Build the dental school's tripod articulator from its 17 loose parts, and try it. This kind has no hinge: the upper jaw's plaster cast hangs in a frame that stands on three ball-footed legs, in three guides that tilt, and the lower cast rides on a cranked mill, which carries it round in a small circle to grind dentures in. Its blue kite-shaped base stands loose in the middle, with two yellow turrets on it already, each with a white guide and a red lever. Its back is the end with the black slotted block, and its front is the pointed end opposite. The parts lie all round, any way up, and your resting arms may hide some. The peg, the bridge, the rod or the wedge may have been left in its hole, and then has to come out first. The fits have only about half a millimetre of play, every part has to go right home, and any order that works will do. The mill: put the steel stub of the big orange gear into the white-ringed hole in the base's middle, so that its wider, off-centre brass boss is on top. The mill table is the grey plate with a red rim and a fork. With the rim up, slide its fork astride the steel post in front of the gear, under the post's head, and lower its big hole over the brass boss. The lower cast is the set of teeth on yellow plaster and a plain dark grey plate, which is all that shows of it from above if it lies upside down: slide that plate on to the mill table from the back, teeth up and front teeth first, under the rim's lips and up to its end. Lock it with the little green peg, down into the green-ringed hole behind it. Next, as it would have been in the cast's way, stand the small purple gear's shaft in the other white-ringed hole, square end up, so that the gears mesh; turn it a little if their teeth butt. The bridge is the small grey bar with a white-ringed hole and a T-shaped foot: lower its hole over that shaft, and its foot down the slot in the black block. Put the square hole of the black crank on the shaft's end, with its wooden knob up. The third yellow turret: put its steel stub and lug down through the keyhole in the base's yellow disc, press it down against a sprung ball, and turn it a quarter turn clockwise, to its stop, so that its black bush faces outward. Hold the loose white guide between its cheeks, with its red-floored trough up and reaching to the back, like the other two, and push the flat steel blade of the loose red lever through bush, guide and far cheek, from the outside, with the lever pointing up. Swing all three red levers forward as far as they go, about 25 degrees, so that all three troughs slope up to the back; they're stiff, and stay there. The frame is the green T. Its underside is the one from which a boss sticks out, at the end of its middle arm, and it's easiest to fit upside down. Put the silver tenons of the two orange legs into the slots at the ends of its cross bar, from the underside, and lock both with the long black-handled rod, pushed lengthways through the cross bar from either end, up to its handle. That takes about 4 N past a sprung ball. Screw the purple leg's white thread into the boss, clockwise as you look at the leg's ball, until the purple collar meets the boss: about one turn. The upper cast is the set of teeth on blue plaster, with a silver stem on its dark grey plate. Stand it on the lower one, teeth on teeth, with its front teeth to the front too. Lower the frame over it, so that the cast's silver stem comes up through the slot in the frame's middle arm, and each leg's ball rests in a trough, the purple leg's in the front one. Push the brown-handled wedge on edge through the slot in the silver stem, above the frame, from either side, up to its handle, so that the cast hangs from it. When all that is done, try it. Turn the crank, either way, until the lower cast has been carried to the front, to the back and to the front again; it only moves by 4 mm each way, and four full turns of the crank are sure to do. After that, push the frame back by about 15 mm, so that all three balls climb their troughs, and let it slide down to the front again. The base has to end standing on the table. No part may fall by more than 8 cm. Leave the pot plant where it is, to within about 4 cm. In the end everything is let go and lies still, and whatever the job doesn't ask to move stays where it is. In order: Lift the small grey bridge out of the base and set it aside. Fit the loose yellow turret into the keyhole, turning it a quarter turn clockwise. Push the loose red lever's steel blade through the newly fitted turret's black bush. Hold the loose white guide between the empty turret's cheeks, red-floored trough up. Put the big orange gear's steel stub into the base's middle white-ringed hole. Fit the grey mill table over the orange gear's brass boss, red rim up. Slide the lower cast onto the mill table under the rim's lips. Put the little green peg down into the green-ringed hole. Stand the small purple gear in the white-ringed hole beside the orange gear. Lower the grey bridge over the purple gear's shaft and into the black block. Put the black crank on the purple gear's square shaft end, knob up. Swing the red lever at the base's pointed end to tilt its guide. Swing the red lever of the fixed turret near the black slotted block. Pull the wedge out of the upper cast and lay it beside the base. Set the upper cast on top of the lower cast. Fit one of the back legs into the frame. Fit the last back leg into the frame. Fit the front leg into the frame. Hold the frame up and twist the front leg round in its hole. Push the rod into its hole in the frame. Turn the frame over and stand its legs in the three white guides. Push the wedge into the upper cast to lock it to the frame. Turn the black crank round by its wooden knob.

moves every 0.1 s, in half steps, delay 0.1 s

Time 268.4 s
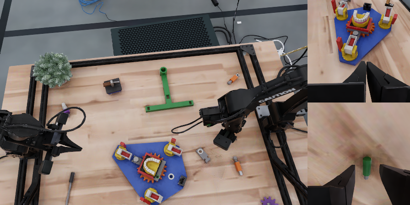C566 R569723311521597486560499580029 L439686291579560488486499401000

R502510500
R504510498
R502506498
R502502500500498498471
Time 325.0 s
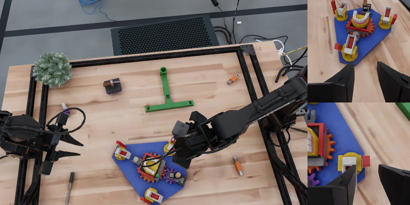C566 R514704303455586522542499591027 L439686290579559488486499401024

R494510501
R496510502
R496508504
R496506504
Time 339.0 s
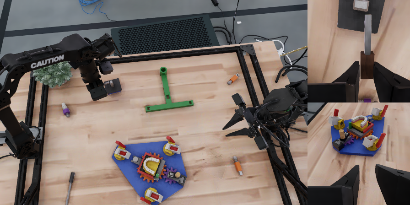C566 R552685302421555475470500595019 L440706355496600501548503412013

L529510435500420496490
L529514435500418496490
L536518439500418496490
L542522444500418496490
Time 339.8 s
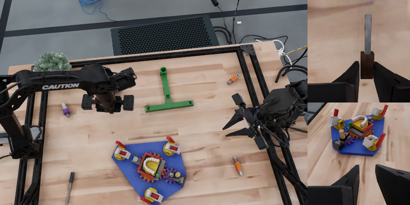C566 R552685302421555475470500595019 L458714333498600501600502505014

L565538454498428498490
L555534457498438498490
L537526470498458498490
L526518477498472498490
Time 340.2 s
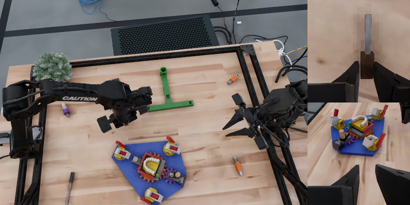C566 R552685302421555475470500595019 L470721325499600501586500550014

L511508489498486500490
L504502496
hold
hold
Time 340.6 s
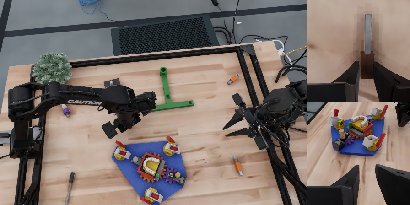C566 R552685302421555475470500595019 L472723323500600500581500558014

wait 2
L500506498
L500508500
L498508500
L498508500
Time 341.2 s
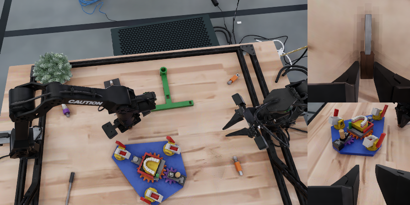C566 R552685302421555475470500595019 L472723323500600500581500558014

L498508500
L500506500
L500508500
L500510498
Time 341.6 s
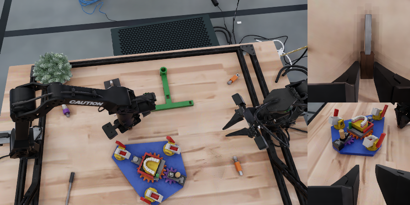C566 R552685302421555475470500595019 L472725323500600500581500558014

L500508498
L498508500
L500500500
L500500500
L500500500
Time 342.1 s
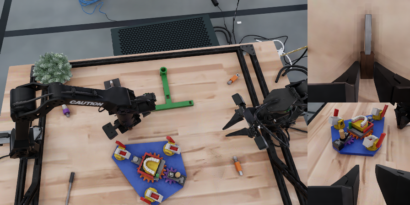C566 R552685302421555475470500595019 L472725323500600500581500558014

hold
hold
L500502500500500500514
L500502500500500500510
L500502500500500500508
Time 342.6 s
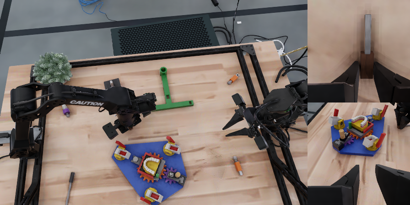C566 R552685302421555475470500595019 L473725323500600500581500558018

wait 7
L498492500
L498484500
L499468506500508498500
L500456516500518496500
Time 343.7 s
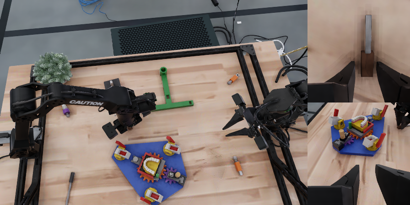C566 R552685302421555475470500595019 L472724323500600500582500558023

L497450534501538492540
L493450548501554492540
L486454563505572488540
L481460570507584489523
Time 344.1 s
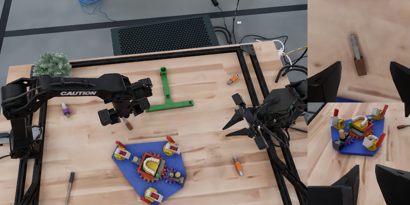C566 R552685302421555475470500595019 L471715330503600499595497532060

L474462574511588487511
L474460574513590487500
L469460571515590487500
L467460571519590488500
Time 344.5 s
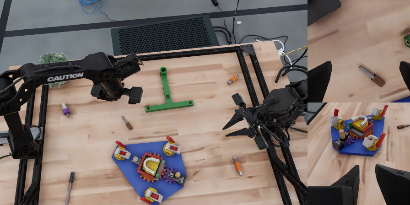C566 R552685302421555475470500595019 L466708344512599500595489472077

L461460568523588490500
L457462566525588490500
L460478558525580492500
L463492552525572494500
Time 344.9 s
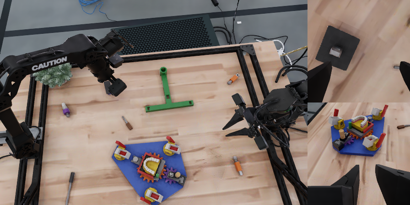C566 R552685302421555475470500595019 L457701358520598504560491421077

L474516538519552496500
L481532526514536497500
L491538511508516499500
L496538504504506498500
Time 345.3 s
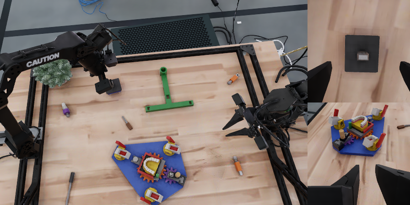C566 R552685302421555475470500595019 L452705364525597507530499405077

L500520502
L502504502
L502496502
hold
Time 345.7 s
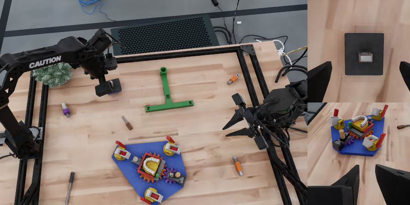C566 R552685302421555475470500595019 L452708364525597508529500404077

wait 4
L502506500
L504510500
L506522501
L508532501
L510534501
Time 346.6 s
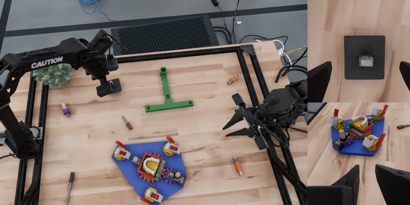C566 R552685302421555475470500595019 L453711365526596508529500404077

L508530503
L506526503
L504518500
L502514500
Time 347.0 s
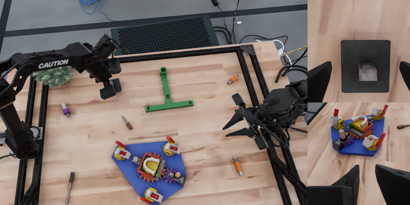C566 R552685302421555475470500595019 L454717365526596508529500404077

L502514500
L502514500
L502512500
L502510500
